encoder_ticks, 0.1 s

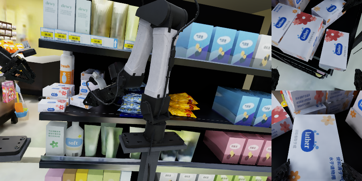R joints 22 91 19 36 -26 -17, 287 -35 36, 51 67 -54, 80 -61 0, 55. L joints 18 100 67 -65 49 99, 304 194 118, 15 -75 -64, -98 -20 0, 94. Camera -415 -3 282, 92 -32 -24, -29 -95 14
2303,3083,2263,2456,1754,1851,55,2256,3182,2811,1314,2611,3178,94

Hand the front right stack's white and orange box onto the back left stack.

2297,2995,2193,2454,1720,1798,49,2228,3116,2659,1445,2654,3180,94
